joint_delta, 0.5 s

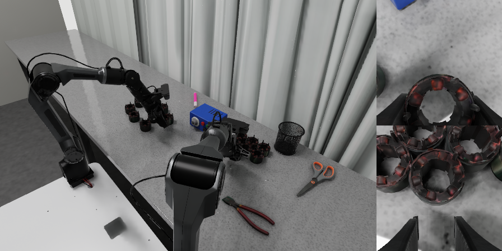R joints 30 102 -74 -8 37 13, 401 -104 42, 47 16 -87, 33 -94 1, 28. L joints -12 81 -60 -18 46 32, 330 188 79, 39 -29 -87, -59 -81 0, 46. Camera -119 -447 626, 54 59 -60, 74 -68 1

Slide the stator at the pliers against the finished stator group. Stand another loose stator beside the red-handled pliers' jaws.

R492440580482486535499 L428510490527488440484
